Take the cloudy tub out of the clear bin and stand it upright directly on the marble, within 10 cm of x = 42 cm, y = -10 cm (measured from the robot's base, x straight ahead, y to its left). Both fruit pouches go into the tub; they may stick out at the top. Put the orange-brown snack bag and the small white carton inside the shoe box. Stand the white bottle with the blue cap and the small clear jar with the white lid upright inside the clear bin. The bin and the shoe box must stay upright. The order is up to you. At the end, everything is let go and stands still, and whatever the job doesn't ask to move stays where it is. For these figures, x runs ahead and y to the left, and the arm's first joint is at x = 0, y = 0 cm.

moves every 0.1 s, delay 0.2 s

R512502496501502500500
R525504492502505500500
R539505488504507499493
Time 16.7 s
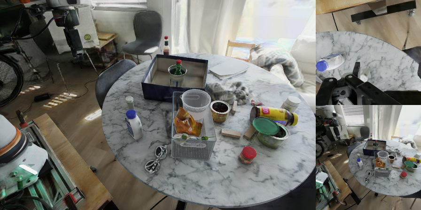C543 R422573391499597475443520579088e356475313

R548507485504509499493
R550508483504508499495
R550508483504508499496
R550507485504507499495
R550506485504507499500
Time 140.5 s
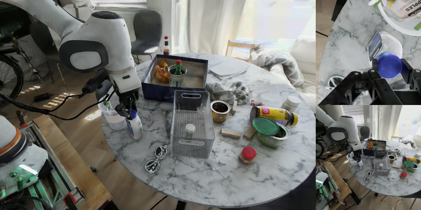C543 R471612356499600500533500594040e382474327

R529422506500497499490
R541422509500495498490
R551430512500495499490
R557438513499495500490
R557453514499495501490
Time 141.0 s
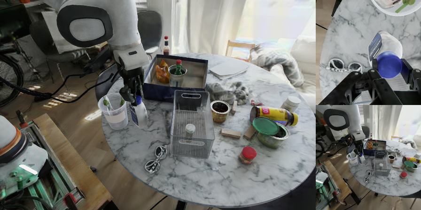C543 R483590359501600501529499596040e380474326

R555465514499495502490
R553474514499495502490
R540481510498497502490
R540485511498497502490
R542486511499497501490
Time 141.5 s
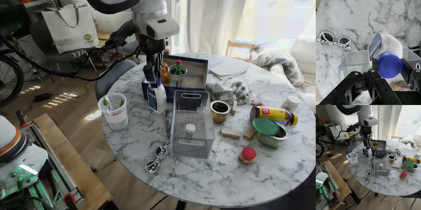C543 R499580363501600501523499597040e389475329

R547485513499496501490
R538486510499497501490
R539487510499497501490
R538487510
R538487509499498501490
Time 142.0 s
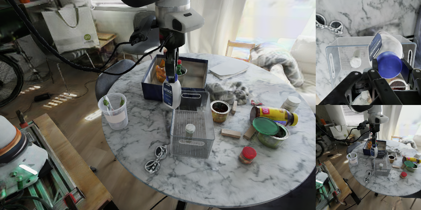C543 R512580367500600501518499598040e401480334

R535487508499498501490
R529487506
R525487505499499501490
R521486503
R517486502500499500490
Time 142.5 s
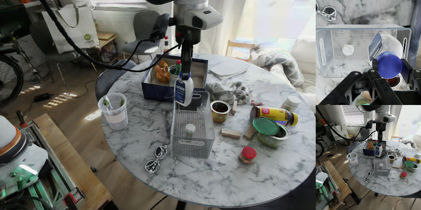C543 R523580371500600500515500599040e410485337

R515486502
R513486501
R512485501
R512485501499500501490
R510486501
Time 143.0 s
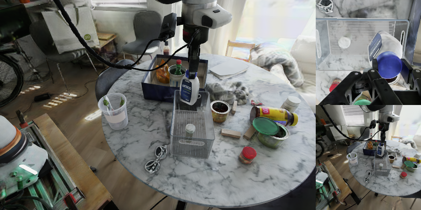C543 R528580372500600501513499599040e414487338

R508486500
R505487499
R503486499
R502486498
R502485498
